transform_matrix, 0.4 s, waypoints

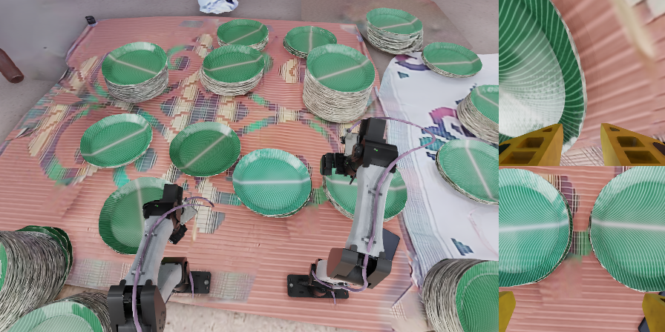R 285 -279 299, 46 1 -89, -3 -100 -2, 94. L 144 272 87, 13 23 -97, -54 -80 -26, 27. Camera -185 -5 982, 57 2 -82, 3 -100 0
right matrix: 0.889 -0.025 0.457 0.285 -0.033 -0.999 0.009 -0.279 0.456 -0.023 -0.890 0.299; gripper: 0.094
left matrix: 0.832 -0.539 0.131 0.144 -0.555 -0.801 0.226 0.272 -0.017 -0.261 -0.965 0.087; gripper: 0.027

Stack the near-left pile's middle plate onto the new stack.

right matrix: 0.890 -0.025 0.456 0.285 -0.033 -0.999 0.009 -0.279 0.456 -0.023 -0.890 0.299
left matrix: 0.833 -0.536 0.134 0.150 -0.553 -0.802 0.228 0.279 -0.015 -0.264 -0.964 0.043; gripper: 0.028
